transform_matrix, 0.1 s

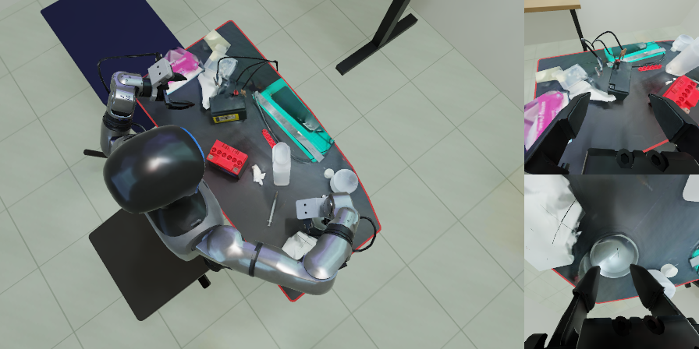R 264 -217 70, -5 1 -100, 57 82 -2, 42. L 164 279 173, 76 -31 -57, -34 -94 5, 82. Camera 70 -182 905, 15 19 -97, 78 -62 0
right matrix: -0.821 0.570 -0.048 0.264 0.570 0.822 0.006 -0.217 0.043 -0.022 -0.999 0.070; gripper: 0.042
left matrix: 0.555 -0.338 0.760 0.164 -0.153 -0.940 -0.306 0.279 0.818 0.054 -0.573 0.173; gripper: 0.082

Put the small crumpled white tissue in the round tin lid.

right matrix: -0.820 0.570 -0.047 0.265 0.570 0.822 0.015 -0.215 0.047 -0.014 -0.999 0.072
left matrix: 0.555 -0.338 0.760 0.164 -0.153 -0.939 -0.306 0.279 0.818 0.054 -0.573 0.173
